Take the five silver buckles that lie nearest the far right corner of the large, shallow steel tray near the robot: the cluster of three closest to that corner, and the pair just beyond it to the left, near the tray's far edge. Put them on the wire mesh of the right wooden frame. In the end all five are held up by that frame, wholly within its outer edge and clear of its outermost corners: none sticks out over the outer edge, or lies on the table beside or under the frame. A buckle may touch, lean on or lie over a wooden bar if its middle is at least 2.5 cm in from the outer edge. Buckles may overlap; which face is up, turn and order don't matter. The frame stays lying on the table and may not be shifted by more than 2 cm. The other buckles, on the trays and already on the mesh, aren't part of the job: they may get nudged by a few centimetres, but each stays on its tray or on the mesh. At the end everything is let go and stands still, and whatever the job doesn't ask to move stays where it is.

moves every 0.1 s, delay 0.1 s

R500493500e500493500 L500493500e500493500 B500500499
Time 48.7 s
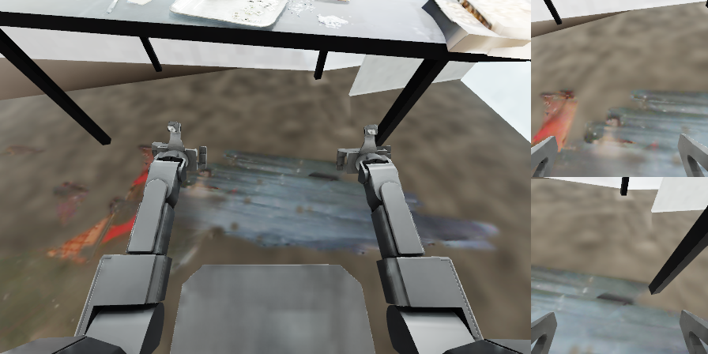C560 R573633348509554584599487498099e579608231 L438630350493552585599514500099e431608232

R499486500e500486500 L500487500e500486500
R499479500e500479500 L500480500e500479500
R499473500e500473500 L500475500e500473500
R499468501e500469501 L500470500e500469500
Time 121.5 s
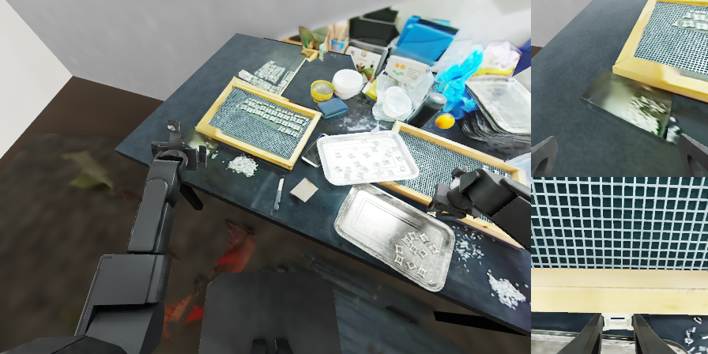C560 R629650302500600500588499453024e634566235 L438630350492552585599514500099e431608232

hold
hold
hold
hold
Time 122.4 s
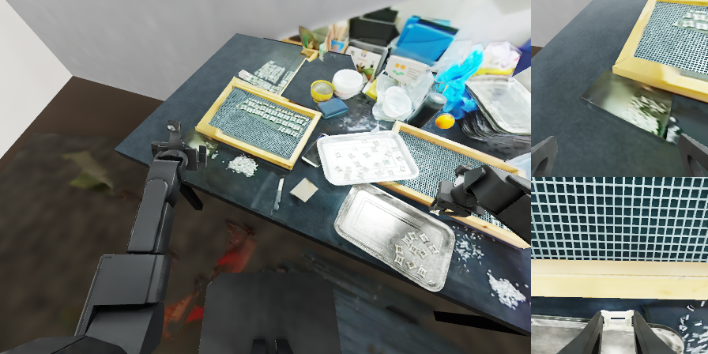C560 R629646302500600498588499453024e636563235 L438630350492552585599514500099e431608232

R512475520
R517484527502498500500
R523495526500497499500
R525509523499498498500
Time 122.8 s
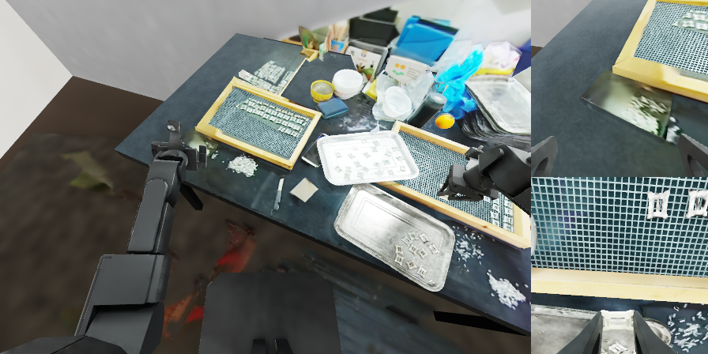C560 R632637311499600501590502457024e637560239 L438630350492552585599514500099e431608232

R522518522499498499500
R509531514498497500500
R503537508498497500500
R500532500497497500500
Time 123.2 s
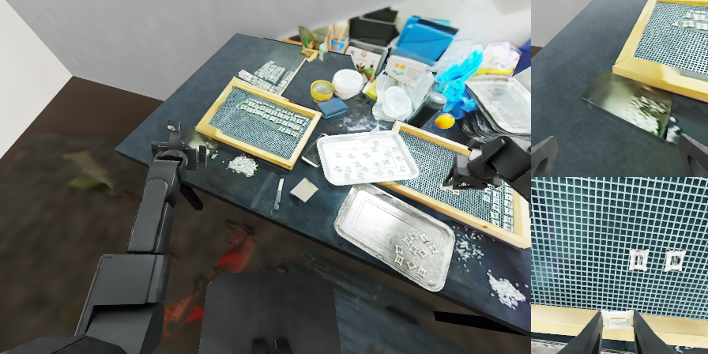C560 R641641319500600502593501462024e634561246 L438630350492552585599514500099e431608232

R499525498497498500500
R498517499
R497515500
R494513500
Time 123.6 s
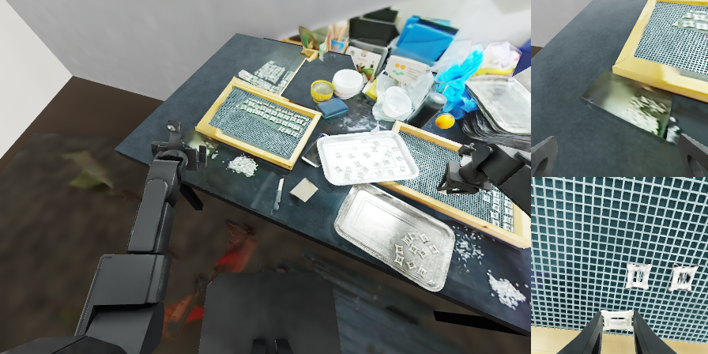C560 R642648319500600500593500464024e632563250 L438630350492552585599514500099e431608232

R493511500
R494509501
R494508501
R493507501
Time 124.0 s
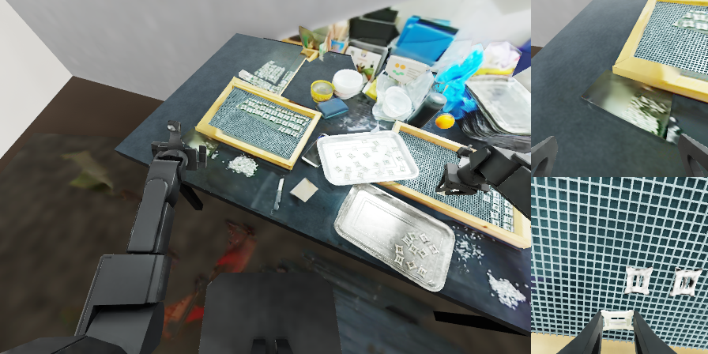C560 R642649319500600500593500464024e631564250 L438630350492552585599514500099e431608232

R493506501
R492507501
R493507500
R494505500
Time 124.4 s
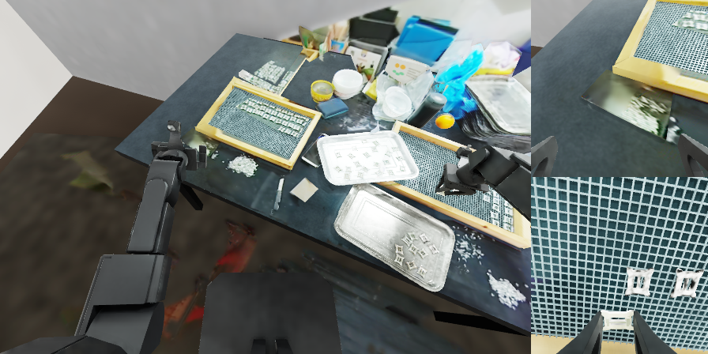C560 R642650319500600500594500465024e631564250 L438630350492552585599514500099e431608232

R498502499
hold
hold
R500501499500499500514
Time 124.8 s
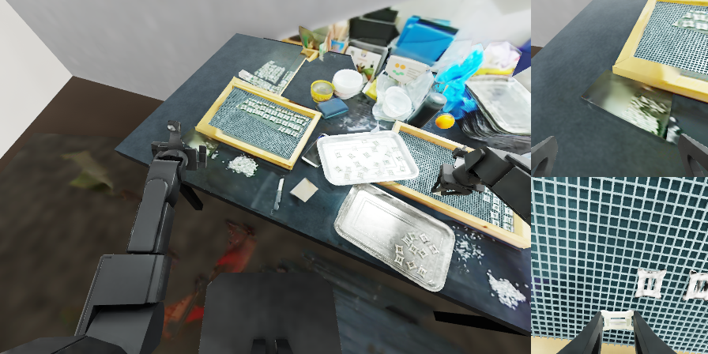C560 R640651319500600500594500465024e630565251 L438630350492552585599514500099e431608232

R500500499500499500507
R501493498500498500500
R500485498500495500500
R496474492500490500500
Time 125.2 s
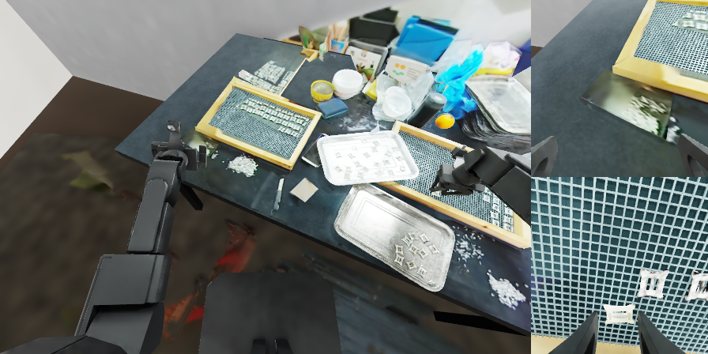C560 R639650319499600500594501467031e631564250 L438630350492552585599514500099e431608232

R498467482500487499500
R489473465501484498500
R476480456501482500500
R465490448499479501500
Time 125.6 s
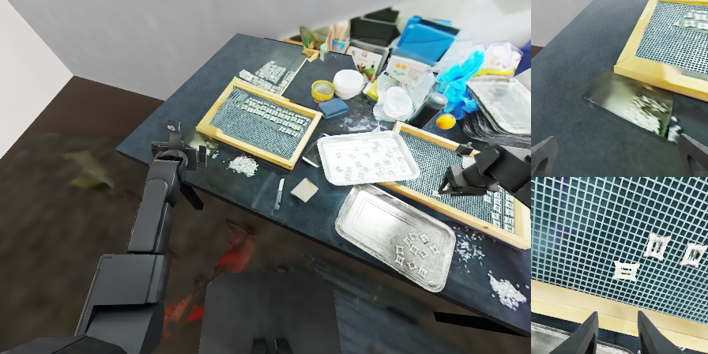C560 R636641311501600500599499484031e637558242 L438630350492552585599514500099e431608232

R465492450500479501500
R467498450500480501500
R468504448499481500500
R474513459499482500500
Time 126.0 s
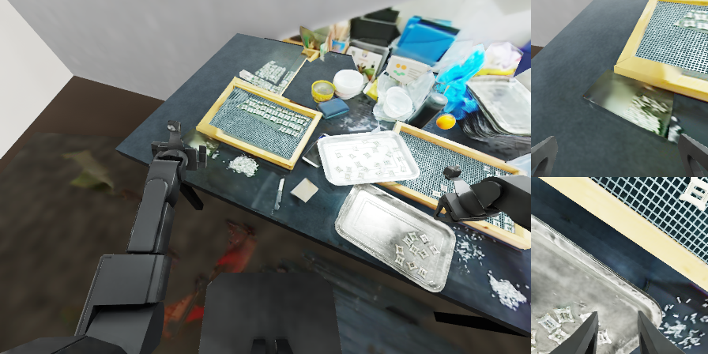C560 R624641292501600501600499510031e642550231 L438630350492552585599514500099e431608232

R479521466498484501500
R492519482499491500500
R497516489498495500500
R498512496
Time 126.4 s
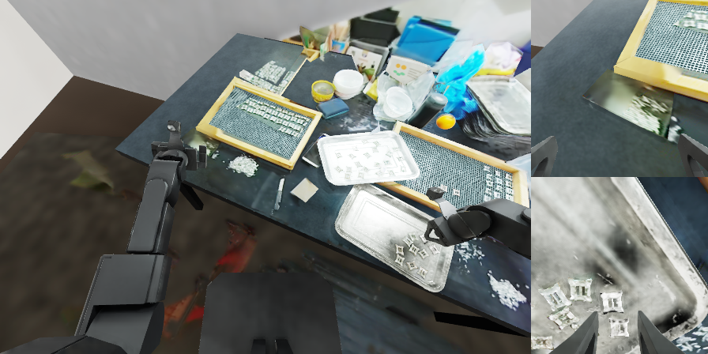C560 R618647283501600500596498528031e643549228 L438630350492552585599514500099e431608232

R498509498
R499504500
R499502500
hold
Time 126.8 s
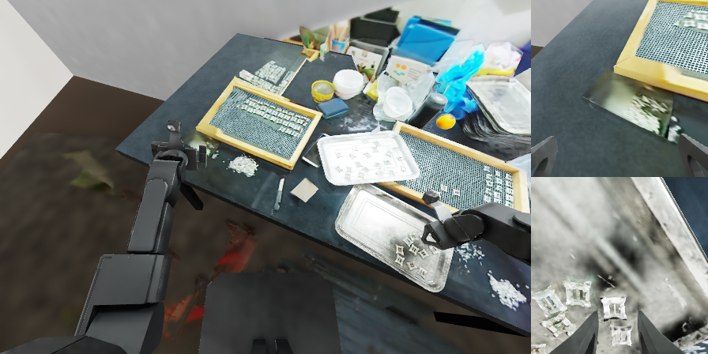C560 R618650281502600499596499529031e642551228 L438630350492552585599514500099e431608232

hold
R498502502
R498504503
R498505503
R499504503
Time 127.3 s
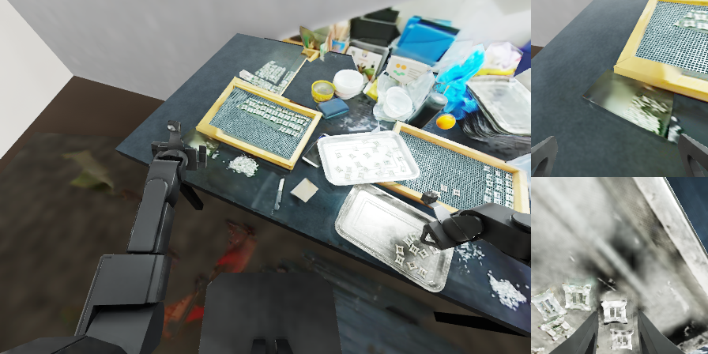C560 R617651282501600499596499529031e642552228 L438630350492552585599514500099e431608232

R500504502
R499504502
R499503502501500501482
R498503502501500501482
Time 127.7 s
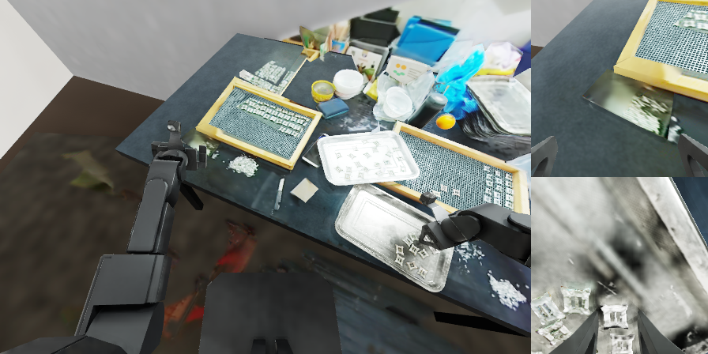C560 R617652282501600499595500530027e641553229 L438630350492552585599514500099e431608232

R501503501500501500490
R500502500500501500495
R500501500500501500495
R500501500500501500495
R500501499500501500505
hold
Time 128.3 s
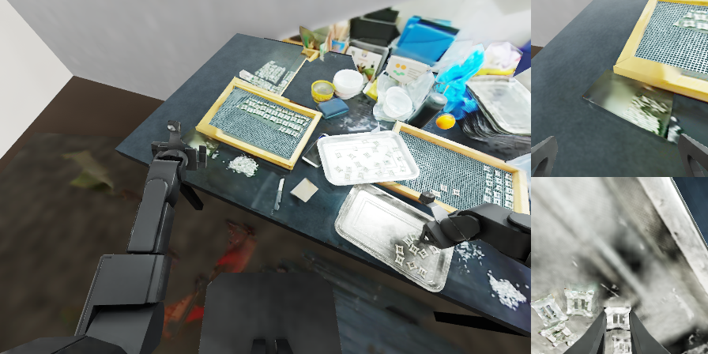C560 R617652282500600500595500530019e641553229 L438630350492552585599514500099e431608232

R500499500
R500495501
R500493500
R499490500
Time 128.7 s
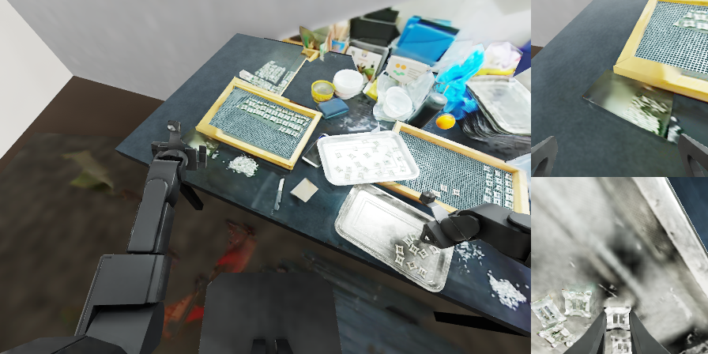C560 R617652282501600500596499529019e641553229 L438630350492552585599514500099e431608232

R498492499
R501493499
R504494498
R504494498
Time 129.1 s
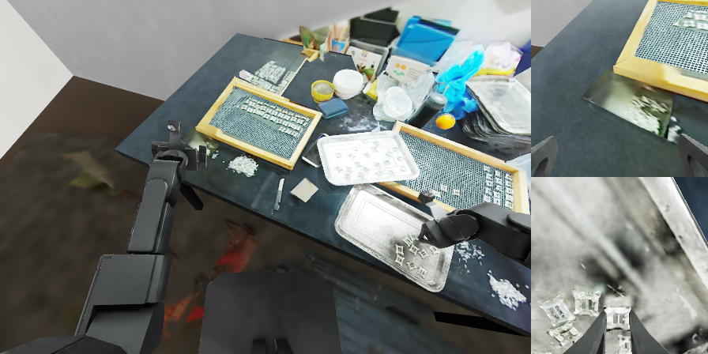C560 R615651282500600500595500530019e641552229 L438630350492552585599514500099e431608232

R504494498
R505495498
R504496499
R501498499
hold
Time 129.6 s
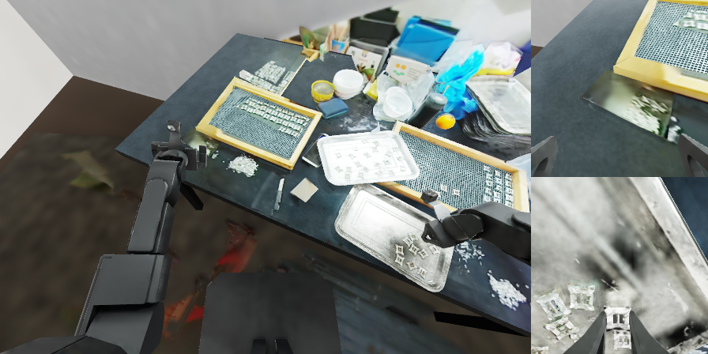C560 R617650282501600500596499530019e642551228 L438630350492552585599514500099e431608232

hold
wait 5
R500495500
R501489500
R504480504
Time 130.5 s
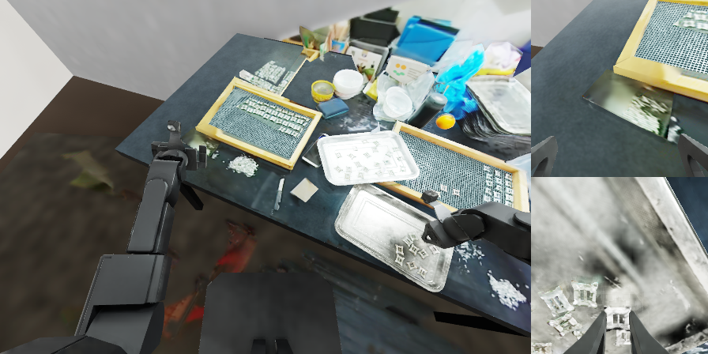C560 R616649282500600500596500529018e642550228 L438630350492552585599514500099e431608232

R506475507
R515476518
R523479528
R534485541502503499500
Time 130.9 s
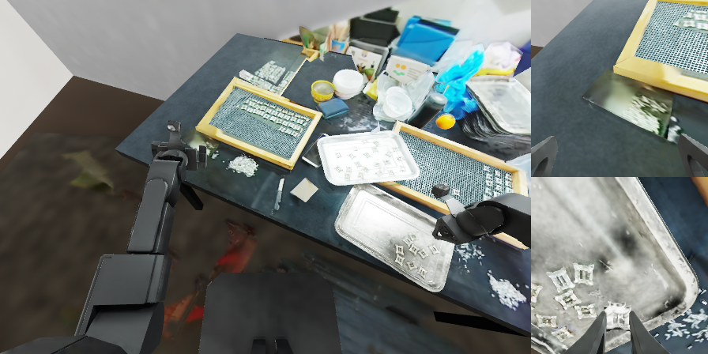C560 R619641284499600497595501531019e644544229 L438630350492552585599514500099e431608232

R543489545503504498500
R543498546502504499500
R538506544501504500500
R535514544502504500500
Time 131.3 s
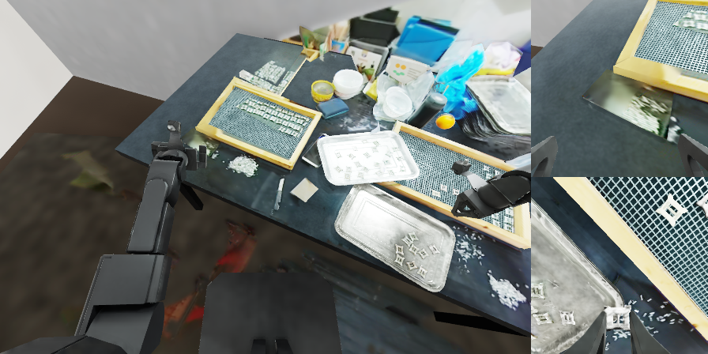C560 R635636299500600499595500530019e643545234 L438630350492552585599514500099e431608232

R537518541501504500500
R529524530500505500500
R520528522500505500500
R508527509
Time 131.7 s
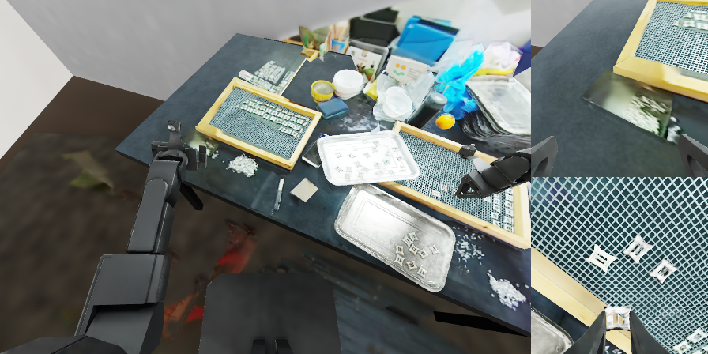C560 R647641312500600501596500528019e638553245 L438630350492552585599514500099e431608232

R502523506
R498516504
R496512505
R494509506
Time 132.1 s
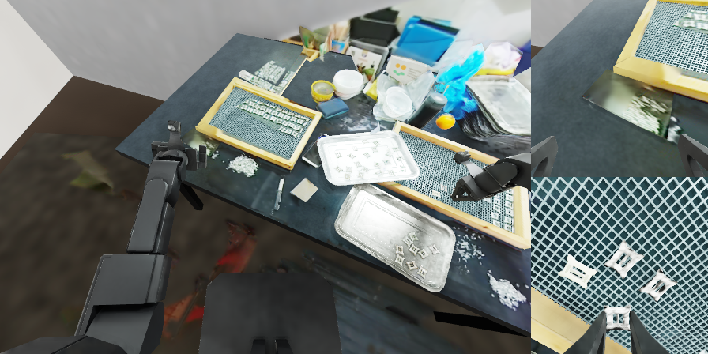C560 R650648312500600500597500526019e635557250 L438630350492552585599514500099e431608232

R493508507
R492506507
R492504507
R493503507
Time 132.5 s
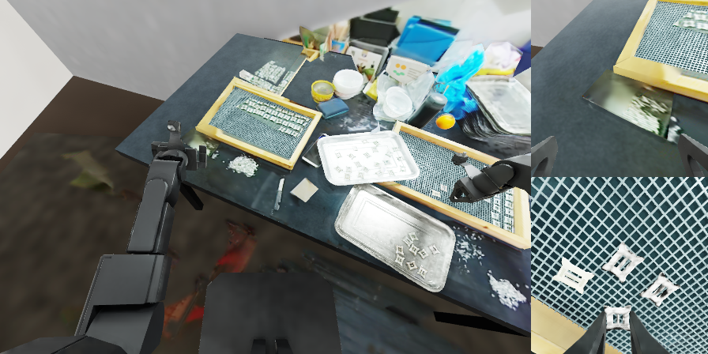C560 R650650312500600500597500525019e634558251 L438630350492552585599514500099e431608232

R493502507
R493503507
R493502505
R496502502
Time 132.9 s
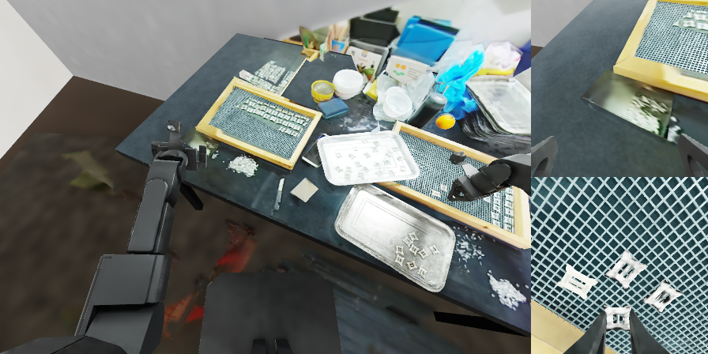C560 R649650314500600500597500526019e634558252 L438630350492552585599514500099e431608232

R500500500
hold
hold
R501499501500501500514
R500499500500500500512
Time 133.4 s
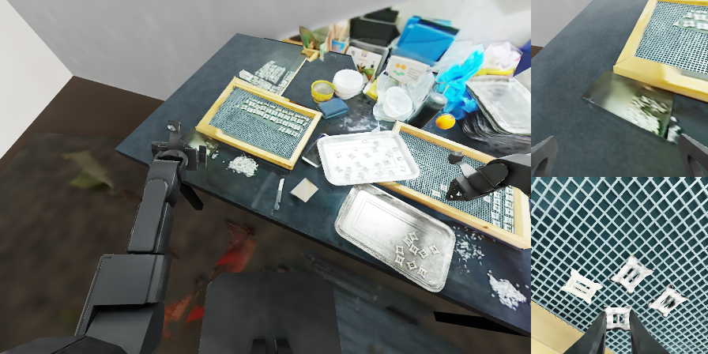C560 R649650314500600500596500526020e633559252 L438630350492552585599514500099e431608232

R499491500500500500509
R499483499
R493474491
R495468478
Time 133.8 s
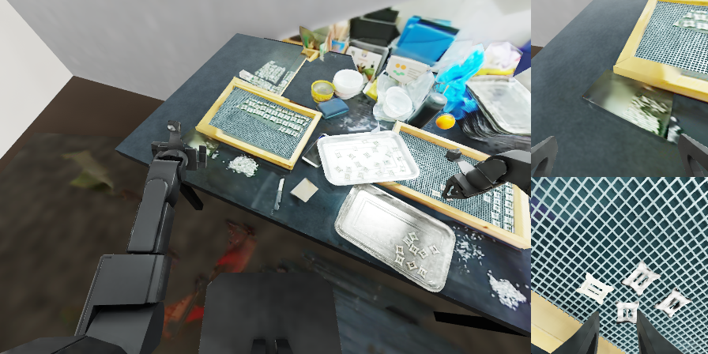C560 R646647315499600500596501526029e634557250 L438630350492552585599514500099e431608232

R484474459
R470480453
R458490445499495501500
R456494446499496501500
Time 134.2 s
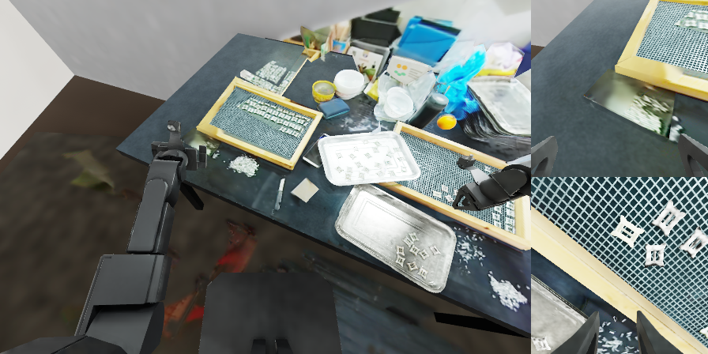C560 R640640300501600500597499523029e642549236 L438630350492552585599514500099e431608232

R457499447499496501500
R458503445499496501500
R466512455499497502500
R473519462498497502500
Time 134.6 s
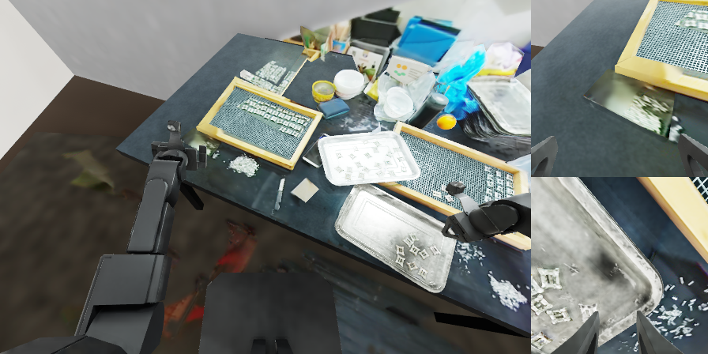C560 R625642282501600501597499525029e644542227 L438630350492552585599514500099e431608232

R487519479
R491519486
R494515493
R501510495
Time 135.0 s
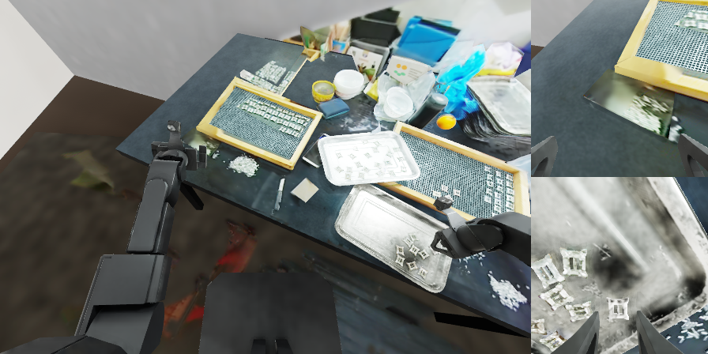C560 R620648276500600501596500527029e644545225 L438630350492552585599514500099e431608232

R503505497
R501503497
R499502497
R499501498
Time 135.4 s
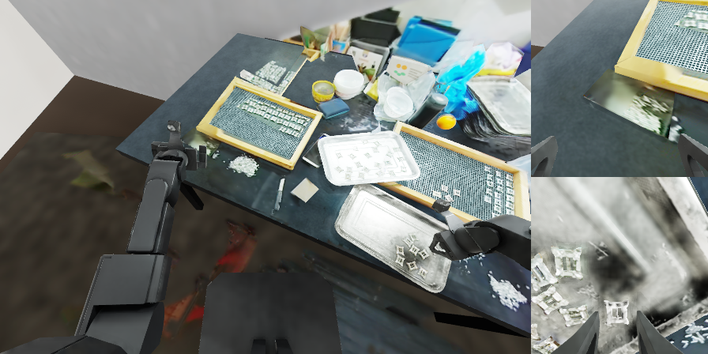C560 R620650275500600501596499526029e644546225 L438630350492552585599514500099e431608232

R499501498
R499501498
R499501498
R499501498
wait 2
R500502498
R500504496
R500506496
R501507495
R501507496
R502506497
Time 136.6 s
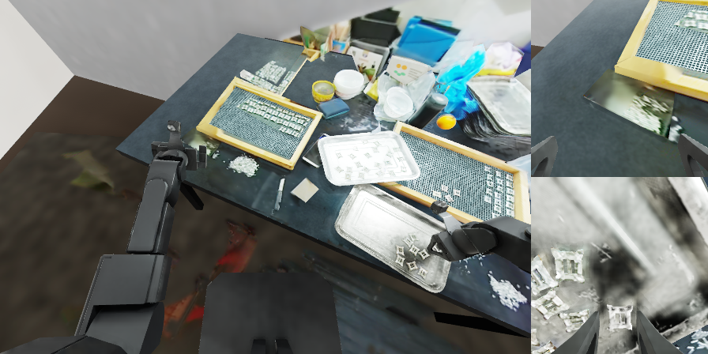C560 R620651275500600501596500526029e643547225 L438630350492552585599514500099e431608232

R502504498499500500483
R502502499499500500483
R502503499500501499490
R502503498500501499494
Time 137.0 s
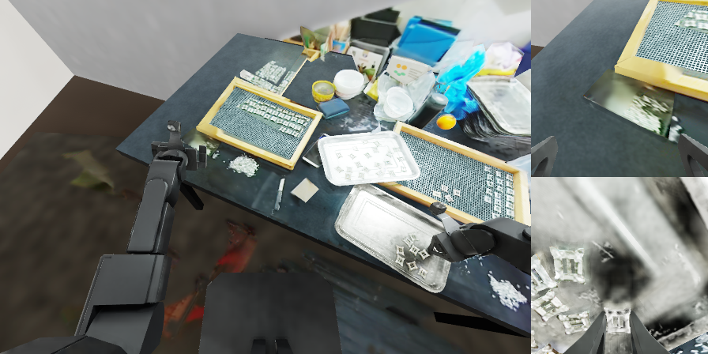C560 R620652274500600500596500527019e643548225 L438630350492552585599514500099e431608232

R501503498499500500494
R501502499500501500495
R502502498500501499505
R501502498
R501502499
R501502499
R501502499
R501502499
R501502499
R501502499
R501502499
R501499499
R501496499
R501494499
R501491498
R501492499
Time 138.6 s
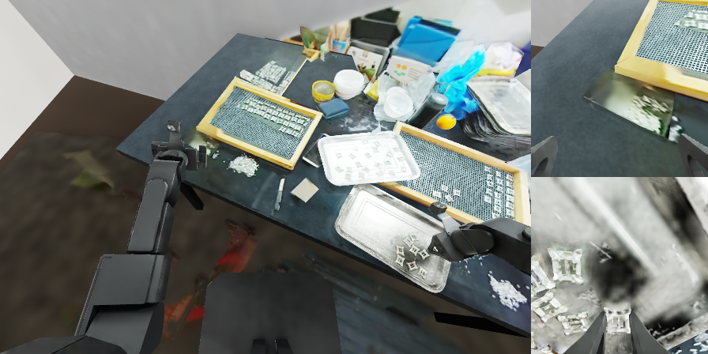C560 R619652274500600501596499526019e643548225 L438630350492552585599514500099e431608232

R503493498
R505494499
R505494499
R505494499
R505494499
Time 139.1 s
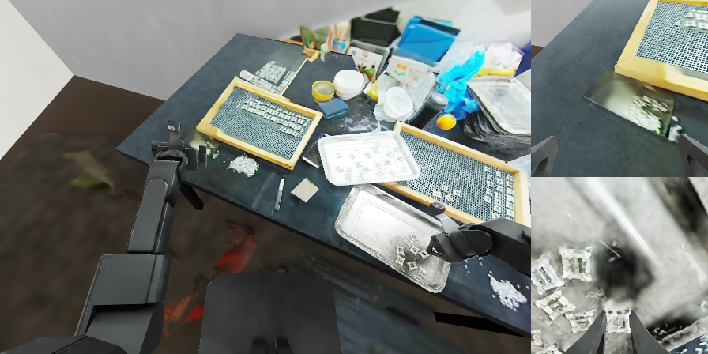C560 R619652274500600500596500527019e643548225 L438630350492552585599514500099e431608232

R504496499
R502498500
hold
hold
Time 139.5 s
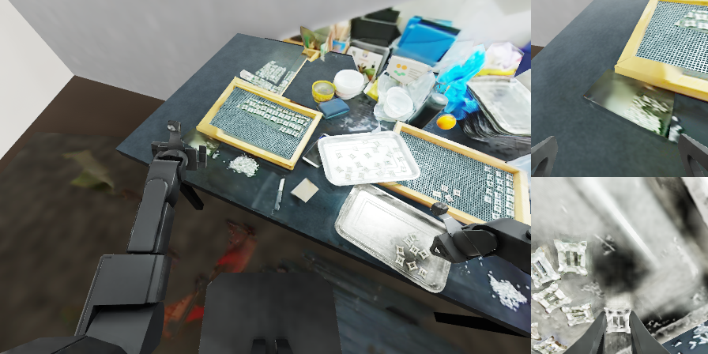C560 R620651274500600500596500527019e644546225 L438630350492552585599514500099e431608232

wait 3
R500494500
R500489500
R504481503
R505477506
R515477515
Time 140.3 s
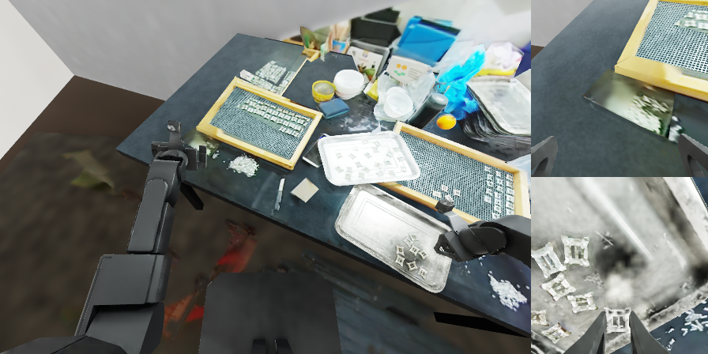C560 R620646274500600500596500526019e645542225 L438630350492552585599514500099e431608232

R522480522
R532486534
R541489542503502497500
R544495543503503497500
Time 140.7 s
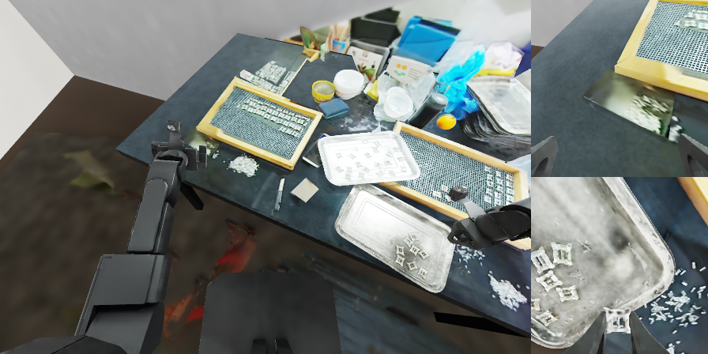C560 R628638281500600498596501529019e645538227 L438630350492552585599514500099e431608232

R539501540503503499500
R535508540503503499500
R537509539502503498500
R536513539501504499500
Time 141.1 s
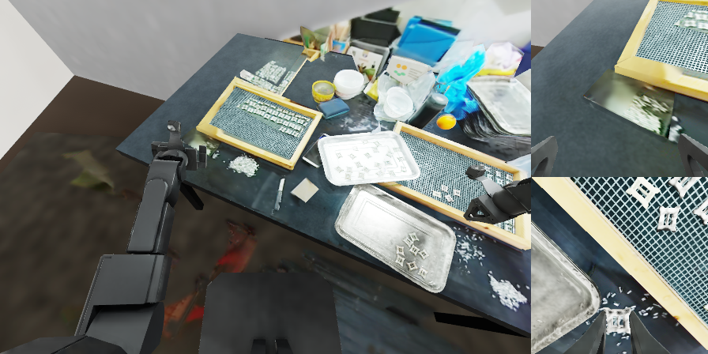C560 R643637296502600501596498529019e644543232 L438630350492552585599514500099e431608232

R536518537501504499500
R526525527500504500500
R518529518500504500500
R509526508
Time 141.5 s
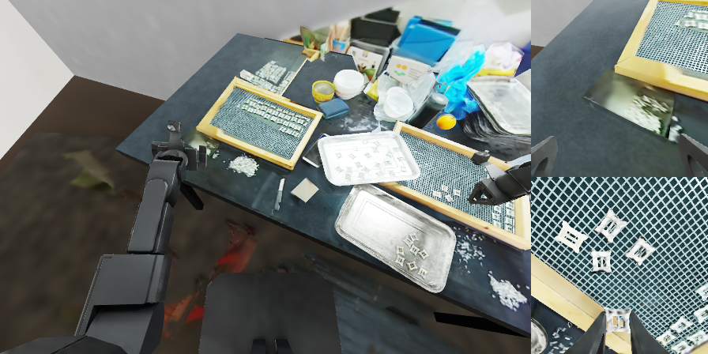C560 R656642308503600503596496527019e639552243 L438630350492552585599514500099e431608232

R502522504
R498516503
R496512505
R494509505
